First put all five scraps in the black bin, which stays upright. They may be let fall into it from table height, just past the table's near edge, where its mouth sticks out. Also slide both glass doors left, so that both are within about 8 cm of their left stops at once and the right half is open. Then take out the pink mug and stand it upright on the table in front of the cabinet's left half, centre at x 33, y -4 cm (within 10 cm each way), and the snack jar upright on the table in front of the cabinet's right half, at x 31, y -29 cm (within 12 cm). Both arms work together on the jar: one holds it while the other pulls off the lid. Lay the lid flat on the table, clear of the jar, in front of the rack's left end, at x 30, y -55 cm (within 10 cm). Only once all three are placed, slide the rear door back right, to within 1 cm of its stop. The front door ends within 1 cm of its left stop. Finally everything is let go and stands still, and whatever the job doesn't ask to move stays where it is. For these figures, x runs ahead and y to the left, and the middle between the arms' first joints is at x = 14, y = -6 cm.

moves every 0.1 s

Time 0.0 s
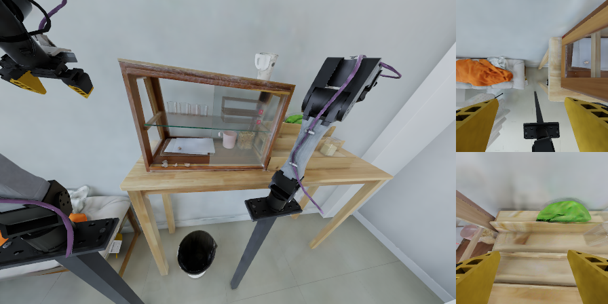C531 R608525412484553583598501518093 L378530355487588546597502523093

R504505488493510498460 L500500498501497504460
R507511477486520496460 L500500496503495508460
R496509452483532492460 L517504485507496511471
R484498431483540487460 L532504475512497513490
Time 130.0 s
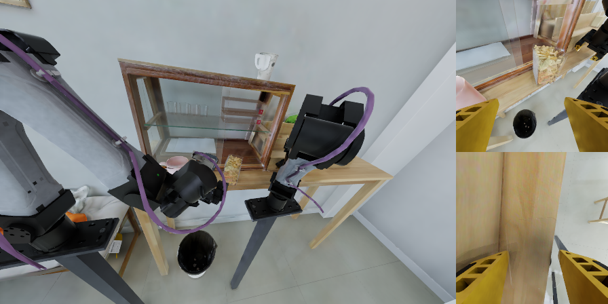C531 R588601369533590530527522406067 L493580336534537587593501463092

L500498501
L500498501
L500498501
L500498501
hold
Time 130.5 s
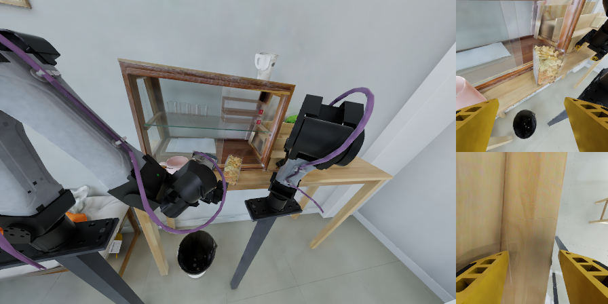C531 R588601369533589531527522406067 L493580336534536587593500464092

hold
hold
hold
hold
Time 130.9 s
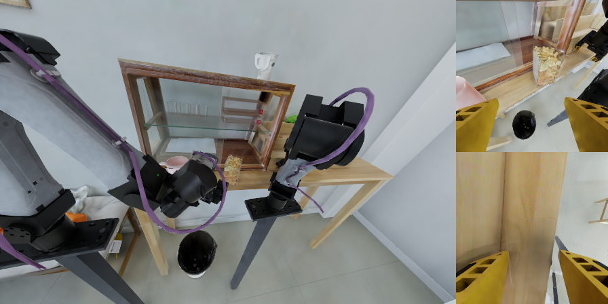C531 R588601369533589531527522406067 L493580336534536587593500464092

R500500499499500500514
R500500499499500500508
hold
hold
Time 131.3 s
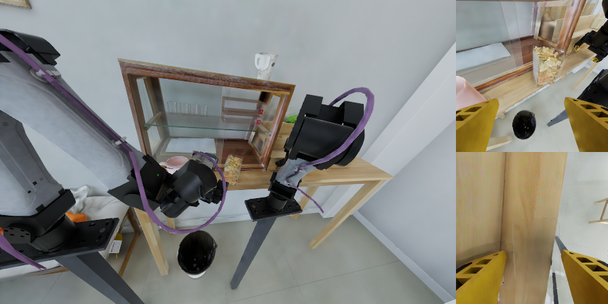C531 R588601369533589531527522406075 L493580336534536587593500464092

hold
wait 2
R500495494496498498500
R501489489493496496500
R499474485490487488500
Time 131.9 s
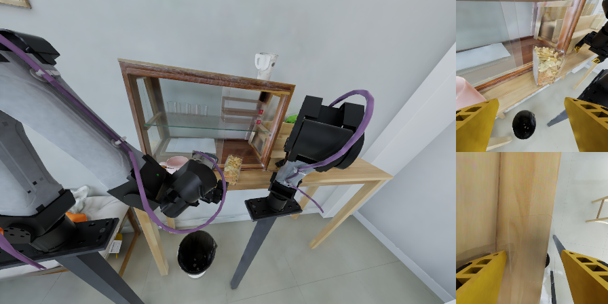C531 R588600367533590528528519406075 L493580336534536587593500464092

R498461483487477480500
R489454485487467474500
R483456483485462473500
R476459486490460474500
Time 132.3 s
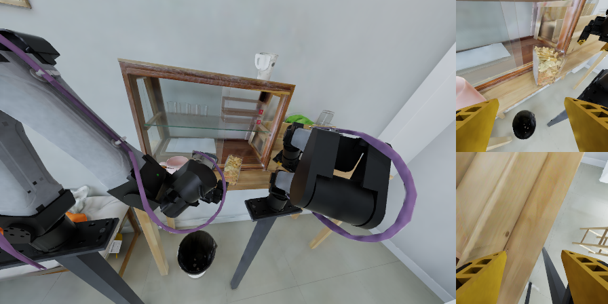C531 R583585366544581538560505420075 L493580336534536587593500464092

R474458491495460475500
R466454501506460479500
R460450509514460484500
R453446516523462489500
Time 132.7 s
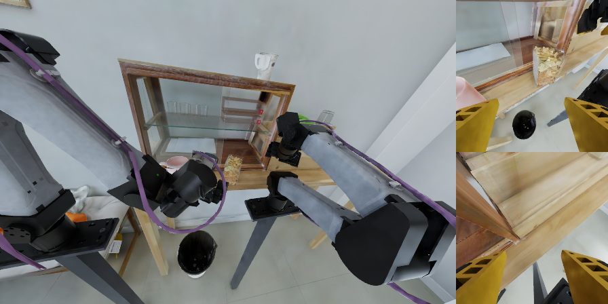C531 R569571369532568566590498457075 L493580336534536587593500464092

R448442521527463494500
R440440522530465497500
R435434523533469501500
R429428520535474505500
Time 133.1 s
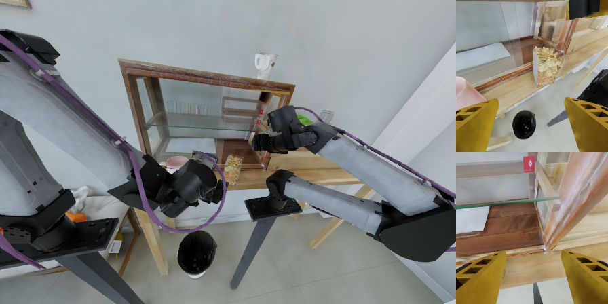C531 R547559373497549587600499504075 L493580336534536587593500464092

R429424516535480510500
R431425508533489514500
R433426501531495518500
R437438491525501517500
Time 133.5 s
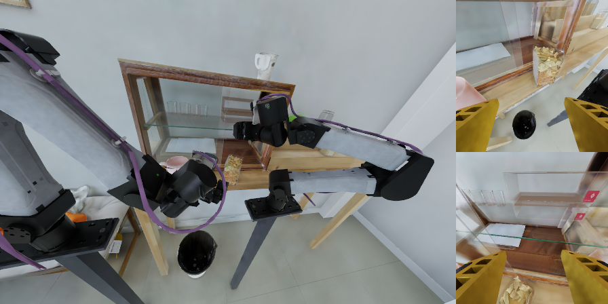C531 R525545374474526593596500527075 L493580336534536587593500464092

R441450485520506516500
R453465485515510512500
R463471487511511510500
R478474492507510509500
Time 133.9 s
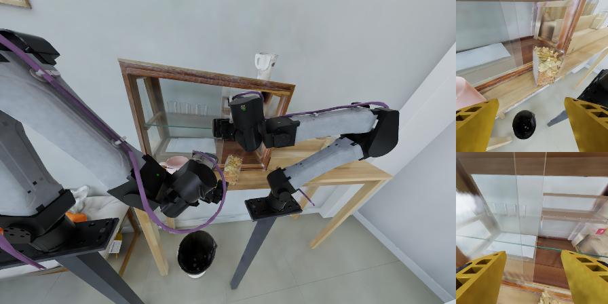C531 R506539368473510596596496528075 L493580336534536587593500464092

R485477494505507508500
R493483496503505506500
R497486498502504506500
R498488499501502505500
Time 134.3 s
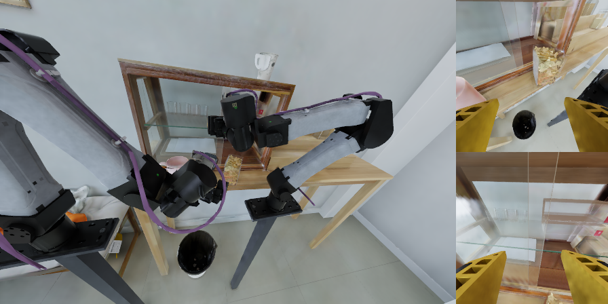C531 R502537367478506597597497522075 L493580336534536587593500464092

R498489499501501505500
R497490499501501504500
R498491499501501503500
R498493499
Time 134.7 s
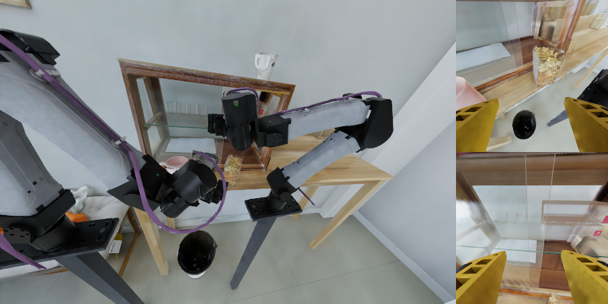C531 R502535367479505598598499521075 L493580336534536587593500464092

R498495499
R498497499
hold
hold
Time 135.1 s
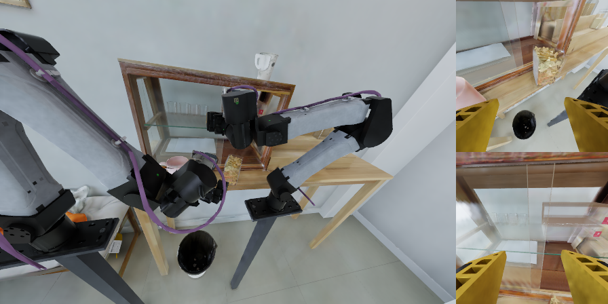C531 R502534366479504598598501521075 L493580336534536587593500464092

hold
hold
R499501500499500499494
R497500501498499498494
R495496502495500497488
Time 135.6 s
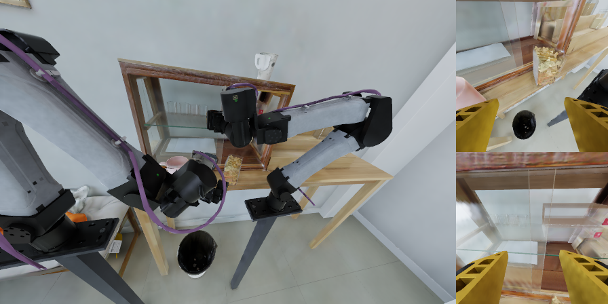C531 R501532366479505598598501521068 L493580336534536587593500464092

R494495503493500495488
R495493504490501495488
R499496506488502493488
R507497507487504493488
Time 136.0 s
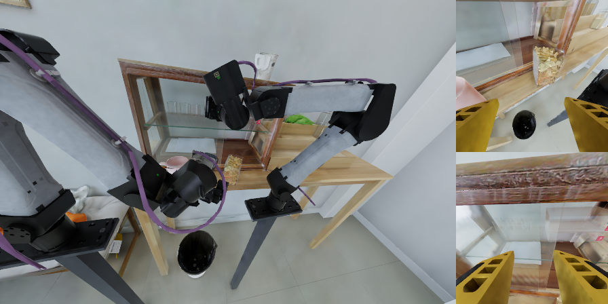C531 R497525366480510597598504520052 L493580336534536587593500464092

R513498508487506492488
R518500507488506492488
R521501506489507492488
R521503505490506492488
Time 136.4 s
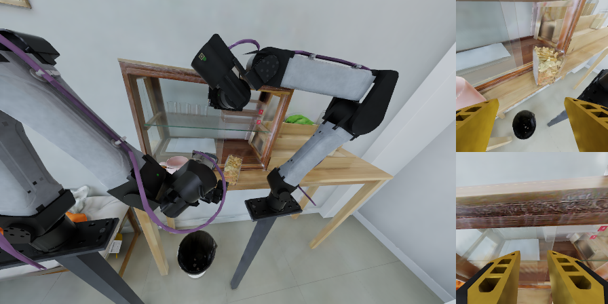C531 R498518368485522596599505514032 L493580336534536587593500464092

R519504505492506493488
R514506508494505493488
R509506511496503494488
R506507513497502495489
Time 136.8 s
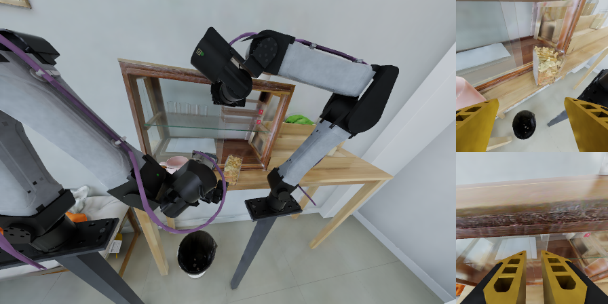C531 R500517370489527596599504510014 L493580336534536587593500464092

R503507514498501495491
R502506513498500497493
R502506513498500498495
R504507510
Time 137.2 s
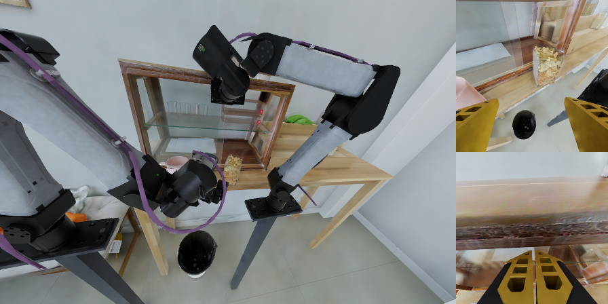C531 R500517373491528596600502509000 L493580336534536587593500464092

R504507508
R509507509500502498500
R513508510500504498500
R525508513500506498500
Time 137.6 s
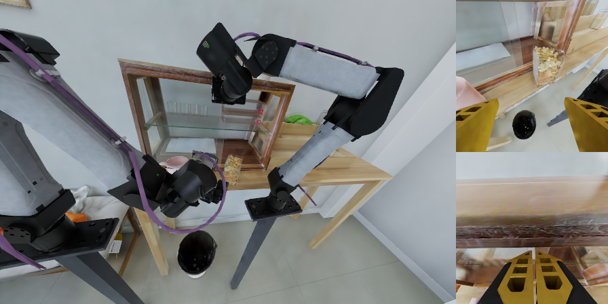C531 R500517374487529595599502513000 L493580336534536587593500464092

R536508516500508498500
R547508518501510497500
R552507520501511496500
R553507520502513495500
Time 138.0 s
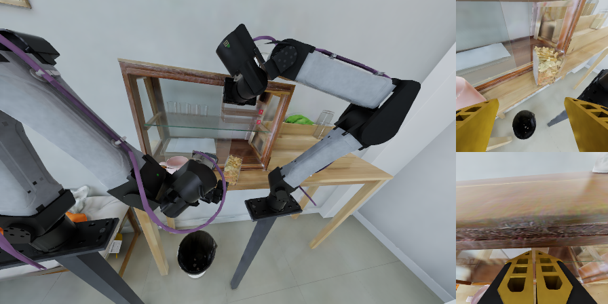C531 R508517375487531594599505512000 L493580336534536587593500464092

R552507520502514494500
R552507520503516494500
R553506520504517494500
R552505520504519494500
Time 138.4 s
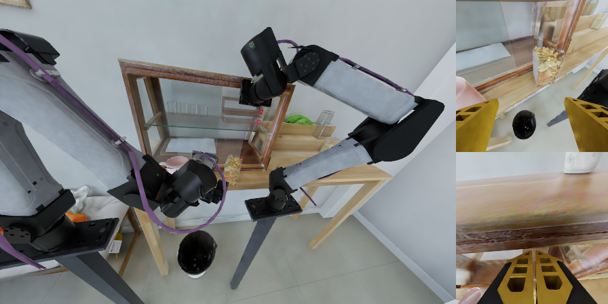C531 R522517377491533594600506508000 L493580336534536587593500464092

R550504520504519494500
R547504519504519495500
R544504519504518496500
R540504519504517498500
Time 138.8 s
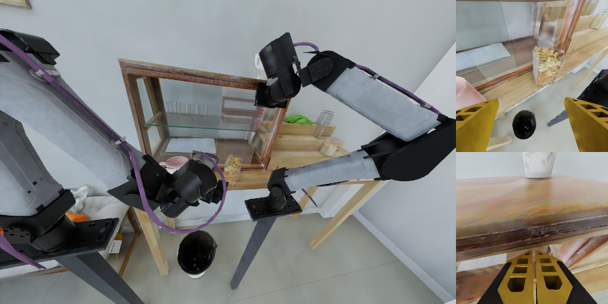C531 R540517380508531595600501491000 L493580336534536587593500464092

R535504518503515499500
R525504516503511502500
R516504514502506503500
R511505511502503504500
